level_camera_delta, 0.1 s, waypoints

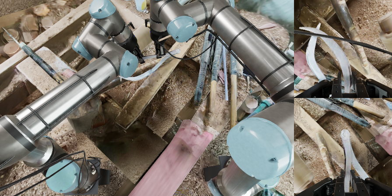R 41 656 520, 0 100 0, 18 0 -98, 17. L -39 667 506, 37 93 6, -18 1 98, 26. Camera 968, -2 91 42, 100 2 0

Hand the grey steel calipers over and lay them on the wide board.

R500500499500501500513 L500500500500500501474
